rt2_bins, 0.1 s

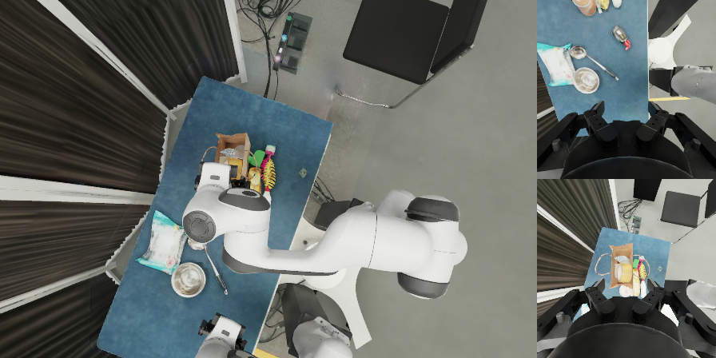R 508 -186 442, 11 -36 -93, -96 -30 0, 85. L 332 245 309, -1 1 -100, -100 3 1, 85. Camera 362 -160 1422, 3 -7 -100, -91 -40 0

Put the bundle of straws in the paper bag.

0 128 128 128 128 128 128 0 128 128 128 128 128 128 0
